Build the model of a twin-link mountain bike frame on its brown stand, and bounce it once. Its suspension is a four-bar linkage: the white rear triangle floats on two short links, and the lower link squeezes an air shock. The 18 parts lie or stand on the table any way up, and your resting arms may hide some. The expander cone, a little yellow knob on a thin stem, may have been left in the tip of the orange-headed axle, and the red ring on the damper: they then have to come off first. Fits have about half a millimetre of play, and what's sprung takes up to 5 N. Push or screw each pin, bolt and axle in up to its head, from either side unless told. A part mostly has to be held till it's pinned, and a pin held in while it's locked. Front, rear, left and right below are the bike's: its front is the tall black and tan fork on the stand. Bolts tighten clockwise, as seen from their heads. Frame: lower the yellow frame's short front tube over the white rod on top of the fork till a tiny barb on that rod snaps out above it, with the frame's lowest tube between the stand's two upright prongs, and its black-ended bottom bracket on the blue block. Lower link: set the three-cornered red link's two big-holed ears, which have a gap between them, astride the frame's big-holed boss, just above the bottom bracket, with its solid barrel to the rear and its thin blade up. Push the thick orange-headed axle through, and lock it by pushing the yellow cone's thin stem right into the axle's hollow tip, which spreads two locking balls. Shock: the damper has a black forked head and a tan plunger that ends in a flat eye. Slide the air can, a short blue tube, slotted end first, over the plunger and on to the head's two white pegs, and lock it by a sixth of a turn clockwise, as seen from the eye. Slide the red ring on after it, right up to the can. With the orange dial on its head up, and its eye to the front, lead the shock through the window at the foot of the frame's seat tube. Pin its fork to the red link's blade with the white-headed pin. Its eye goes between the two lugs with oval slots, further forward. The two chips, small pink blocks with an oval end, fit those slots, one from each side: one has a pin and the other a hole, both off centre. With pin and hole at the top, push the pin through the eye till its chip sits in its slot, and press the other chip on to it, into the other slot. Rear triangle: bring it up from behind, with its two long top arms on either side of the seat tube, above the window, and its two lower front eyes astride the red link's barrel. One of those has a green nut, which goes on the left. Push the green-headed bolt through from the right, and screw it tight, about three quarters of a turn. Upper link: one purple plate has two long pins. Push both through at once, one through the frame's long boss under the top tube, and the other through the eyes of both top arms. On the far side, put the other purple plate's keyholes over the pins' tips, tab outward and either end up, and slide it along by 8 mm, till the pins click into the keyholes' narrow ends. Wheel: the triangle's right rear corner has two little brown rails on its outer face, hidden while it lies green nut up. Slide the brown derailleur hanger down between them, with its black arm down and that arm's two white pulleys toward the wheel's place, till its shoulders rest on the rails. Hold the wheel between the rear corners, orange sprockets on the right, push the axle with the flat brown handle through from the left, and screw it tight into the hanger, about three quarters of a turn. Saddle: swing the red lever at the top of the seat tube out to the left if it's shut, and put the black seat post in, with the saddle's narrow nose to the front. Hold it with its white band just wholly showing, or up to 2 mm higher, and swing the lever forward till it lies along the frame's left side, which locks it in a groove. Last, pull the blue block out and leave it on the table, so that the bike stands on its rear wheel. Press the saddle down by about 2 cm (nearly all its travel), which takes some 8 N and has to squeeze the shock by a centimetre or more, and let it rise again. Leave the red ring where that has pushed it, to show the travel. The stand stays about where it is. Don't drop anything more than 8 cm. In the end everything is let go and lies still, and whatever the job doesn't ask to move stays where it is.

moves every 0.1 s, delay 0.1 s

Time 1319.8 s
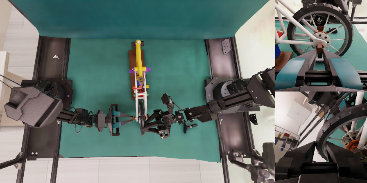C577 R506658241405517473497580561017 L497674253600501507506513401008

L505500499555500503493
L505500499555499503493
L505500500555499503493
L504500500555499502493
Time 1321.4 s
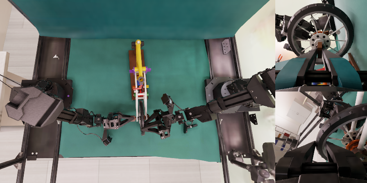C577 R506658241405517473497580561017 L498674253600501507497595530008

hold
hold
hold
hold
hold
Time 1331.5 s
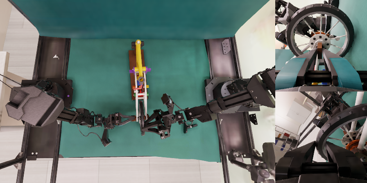C577 R506658241405517473497580561017 L499674253600501507499600496008

hold
hold
hold
hold
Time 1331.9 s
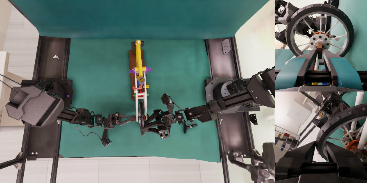C577 R506658241405517473497580561017 L499674253600502507499600496008

R500500500500500500514 L500500500500500500514
R500499501500500500514 L500500500500500500514
R500499500500500500512 L500500500499500500511
hold
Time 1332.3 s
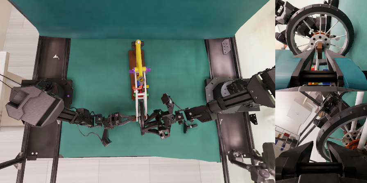C577 R506658241405517473497580561029 L499674253600502507499600497021

hold
hold
hold
hold
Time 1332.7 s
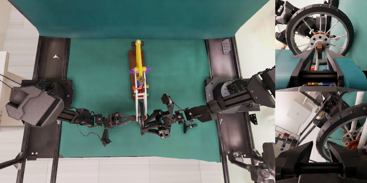C577 R506659241405517473497580561029 L499674253600502507499600497021

R507498502 L494499499
R515497504 L487500499
R523496506 L482499499
R527496506499500499500 L480498496
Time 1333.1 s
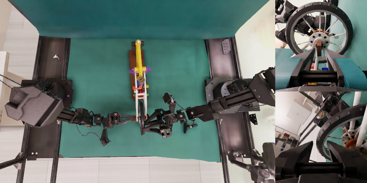C577 R509657243405517474498580560029 L496674253600502507498600496021

R523496499495499495500 L480498496
R517499493492499491500 L480498497
R512501488489499488500 L486499498
R510502487488499486500 L492499498
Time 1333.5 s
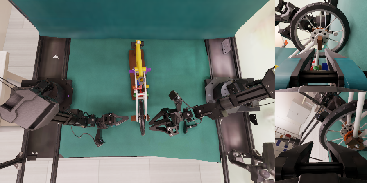C577 R515656242407522472504585553029 L490674252600502507499600496021

R509500486487499485500 L497499500
R508498484486499485500 L498499500
R509495483486500485500
R511495483487500485500
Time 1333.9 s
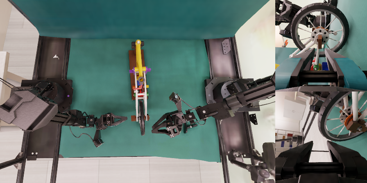C577 R518656239411533468519590539029 L490674252600502507499600496021

R512494484487500485500
R513493484487501485500
R515494486489501484500
R516493486489502483500
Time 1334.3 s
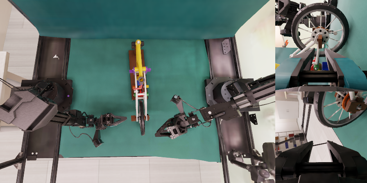C577 R522654235418543463537590523029 L489674252600501507499600496021

R517495488490502483500
R519496488490503483500
R521507493493503482500
R522516496496503480500
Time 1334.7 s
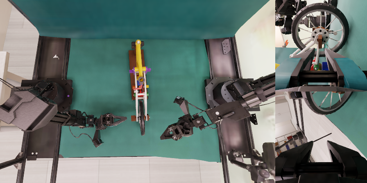C577 R529652231426555460556582510029 L489674252600501507499600496021

R524524499498504479500
R525527500499504479500
R527528502501504480500
R529529504501504479500
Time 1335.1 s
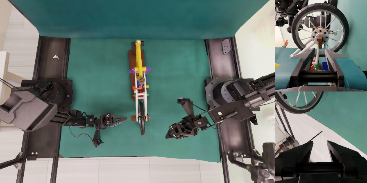C577 R537660232441571462577564502029 L489674252600501507499600496021

R532530505502504478500
R534530506502505478500
R535529507503506478500
R536528508504505478500
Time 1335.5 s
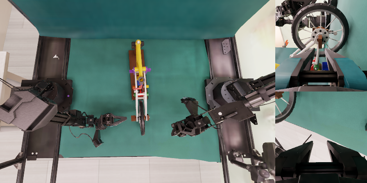C577 R547668234458584466590544497029 L489674252600501507499600496021

R536526509504505478500
R533522509504505480500
R527518506503504484500
R524516506503504487500
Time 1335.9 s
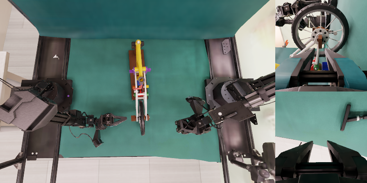C577 R556673236473591470596527493029 L489674252600501507499600496021

R521514505503503488500
R520513505503503489500
R517511504503502491500
R515510503503502492500
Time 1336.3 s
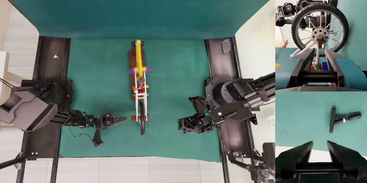C577 R561676238481594473598517490029 L489674252600501507499600496021

R514510503503501493500
R514510504503501493500
R514510504503502492500
R513509504503502493500
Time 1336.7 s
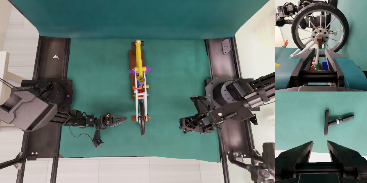C577 R564677239486596475599511488029 L489674252600501507499600496021

R511508503502501494500
R508507502502500496500
R507507501501500497500
R506506501501500497500
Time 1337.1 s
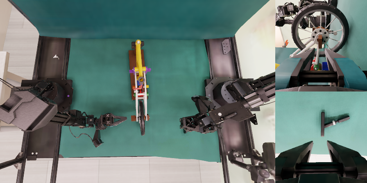C577 R566677239489596476599508487029 L489674252600501507499600496021

R506506501501500497500
R506506501502500497500
R504505501
R503503500
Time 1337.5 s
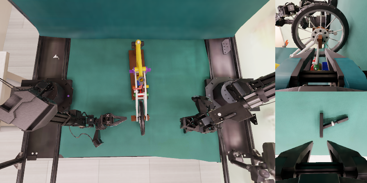C577 R567678239490597477599507487029 L489674252600501507499600496021

R502502501
hold
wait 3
R499504499497500502500
R499509498494501503500
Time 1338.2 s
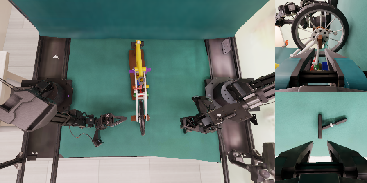C577 R567679239491597477599506487030 L489674252600501507499600496021

R499512499493501504500
R498514500493502503500
R496514500495502502500
R496512499497502501500
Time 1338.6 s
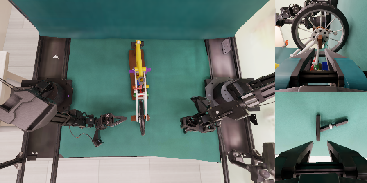C577 R567684238488594469599509487030 L489674252600501507499600496021

R496509499
R497508499
R497508499
R497507499
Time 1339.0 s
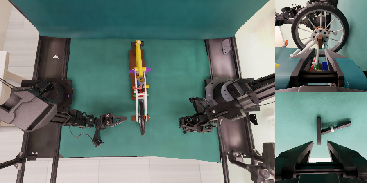C577 R567687237487594468599509486030 L489674252600501507499600496021

R498506499
R499506499
R499505499
R499503499
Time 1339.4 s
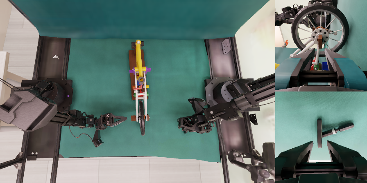C577 R566689237487594468598509485030 L489674252600501507499600496021

hold
hold
hold
hold
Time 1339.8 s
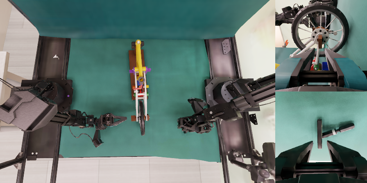C577 R566689237487594468598509485030 L489674252600501507499600496021

hold
hold
R500500501500500500471
R500499500500500500471
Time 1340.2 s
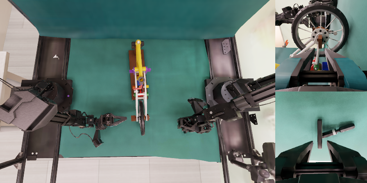C577 R566689237487594468599509485023 L489674252600501507499600496021

R500500500501500500484
R500500500500501500493
R500500500500500500493
R500500500500500500493
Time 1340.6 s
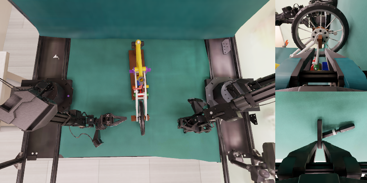C577 R566689237487594468599509485008 L489674252600501507499600496021

hold
hold
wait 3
R499492500 L503487497497502497480
R499485500 L506475495495504494480
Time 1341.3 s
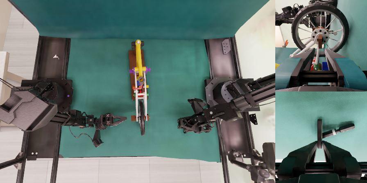C577 R566689237487594469599509486008 L489673252600501507499600496015

R494473500499501503493 L508461495492506490491
R487464499499501505493 L508456497491507489500
R478465499499500509493 L506454499492506488500
R471471500498500513493 L504455499493506489500
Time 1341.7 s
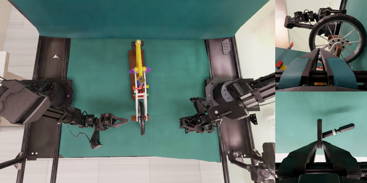C577 R565680237484594468598512486008 L492658249599488499511598485000

R466475501498501515493 L503457499494506489500
R459471502498502518493 L503458505490506491500
R454466503498502520493 L504460510486505494500
R455464505497502521493 L506471515485503499500
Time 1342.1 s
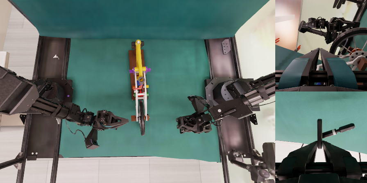C577 R553672237467588467594530485008 L493643249597476494521593471000

R457463506498502520493 L506485517485501503500
R466469505498501517493 L506495515488500505500
R467468505499501516493 L505497516488500505500
R467464506499502517493 L505497517487500506500
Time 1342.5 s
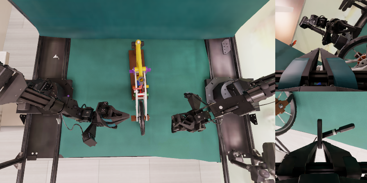C577 R543663239451580466587546483008 L494638254598479496517588455000

R469465506499502516493 L505497516488499505500
R470463507499502517493 L504497515488499505500
R470461509499502518493 L504497516487499505500
R473463508500501517493 L503497515488499505500
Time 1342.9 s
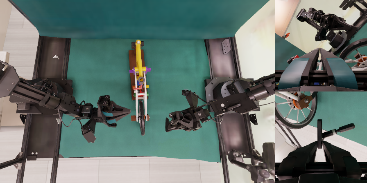C577 R535654241439572467579559482008 L495636258599483499513581443000

R473461509500501517493 L503498516488499505500
R473458510501501518493 L502497516487499505500
R475459510500502517493 L502498516488499504500
R477457511501502517493 L502497516487499504500
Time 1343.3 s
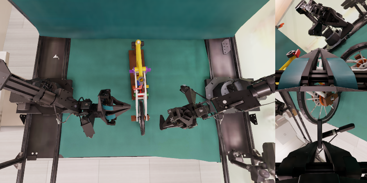C577 R528644244427560468567571481008 L495634262599488501510571430000

R478454511501502518493 L501498515487499505500
R480456510501502517493 L501499513488499505500
R481455512501502517493 L501499513489499504500
R482452512501502518493 L500499513489499504500
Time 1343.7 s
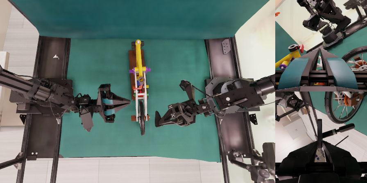C577 R522633247418548470554582481008 L495632267600493503507558419000

R483454512501502517493 L500499513490498504500
R485452513502502518493 L500499511491498503500
R486451514503502519493 L501500510490499503500
R488453513503502518493 L501500510492499503500
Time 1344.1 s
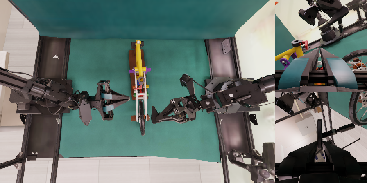C577 R517619251409532472537591481008 L494631270600497505506545411000

R486454518504503518493 L507501509494499503500
R484456524507504518493 L513501507496499502500
R487464521506504515493 L513500506
R485472526508505514493 L516501503
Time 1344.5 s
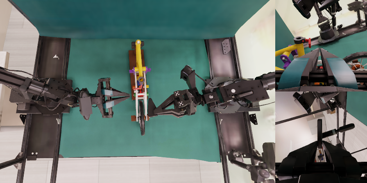C577 R514610256405519476523596485008 L494630273600499506506539408000

R484478530510506514493 L518501502
R485482529509506512493 L517502501
R487484527509505510493 L512502502
R488487523509504509493 L509502501
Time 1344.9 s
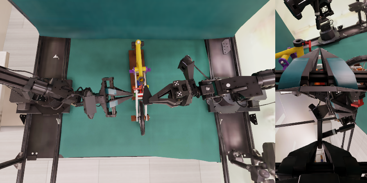C577 R509606265402509484510599494008 L498630273600499506506538408000

R489487523508504509493 L507502501
R491487520507504508493 L507503501
R494491515505503506493 L507503501
R496495511503502505493 L507502501
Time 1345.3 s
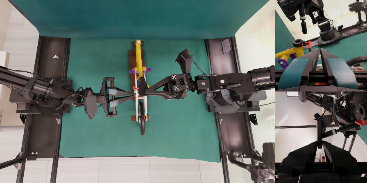C577 R507605271401504488504600500008 L498630273600499506506538408000

R497497510502501504493 L505502501
R497500508502501503493 L503502501
R498502509502501502493
R498502508502501502493
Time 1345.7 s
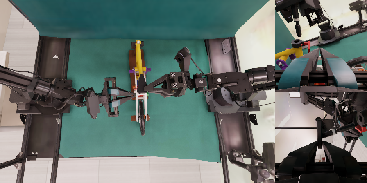C577 R506606273401502489502600502008 L500631273600500507506539408000

R499500508
R499498506
R499496504
R499495504
